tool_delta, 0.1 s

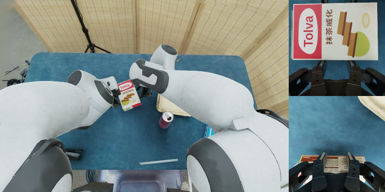R -7 770 363, -35 93 -12, 36 1 -93, 41. L -132 780 321, 32 94 15, 36 2 -93, 41. Camera 840, 2 92 40, 100 -2 0

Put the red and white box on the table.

R444509521501499506501 L478509479495503505501
